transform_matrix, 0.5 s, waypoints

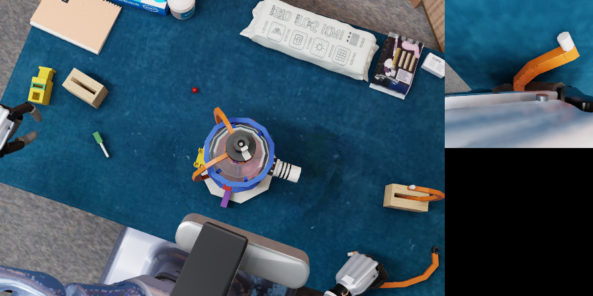R 239 -411 9, -5 -50 -86, 99 -10 1, 12, tips -22 89 130, -27 120 130, -29 84 76, -47 87 73, -63 88 64. L 288 420 310, 33 -65 -69, 91 3 41, 22, tips 32 86 132, 37 128 131, 36 85 76, 53 87 71, 71 91 66. Camera 214 -22 1363, 16 6 -99, 35 -94 0
right matrix: 0.092 0.995 -0.045 0.239 0.860 -0.103 -0.500 -0.411 -0.502 0.007 -0.865 0.009; gripper: 0.012; thumb: -0.022 0.089 0.130; index: -0.027 0.120 0.130; middle: -0.029 0.084 0.076; ring: -0.047 0.087 0.073; little: -0.063 0.088 0.064
left matrix: 0.241 0.913 0.330 0.288 0.762 0.033 -0.647 0.420 -0.601 0.408 -0.687 0.310; gripper: 0.022; thumb: 0.032 0.086 0.132; index: 0.037 0.128 0.131; middle: 0.036 0.085 0.076; ring: 0.053 0.087 0.071; little: 0.071 0.091 0.066

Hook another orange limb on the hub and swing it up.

right matrix: 0.085 0.995 -0.055 0.238 0.862 -0.101 -0.497 -0.410 -0.500 -0.005 -0.866 0.031; gripper: 0.000
left matrix: 0.241 0.913 0.330 0.288 0.761 0.033 -0.648 0.420 -0.602 0.407 -0.687 0.310; gripper: 0.028; thumb: 0.032 0.087 0.132; index: 0.037 0.128 0.130
